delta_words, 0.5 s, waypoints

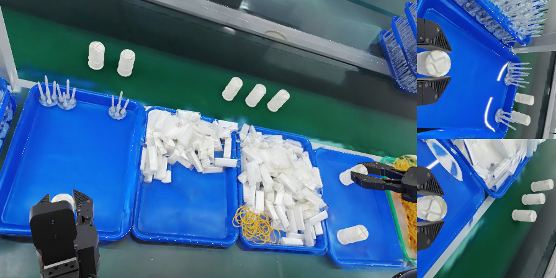R 700 646 343, -44 77 47, 72 0 69, 38. L -53 622 170, -23 67 71, 95 0 31, 38. Camera 704, 31 83 47, 94 -35 0

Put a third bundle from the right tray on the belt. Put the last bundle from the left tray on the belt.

R left 1 up 25 away 1 tipaway 0 close 38 L up 26 tipaway 0 close 38
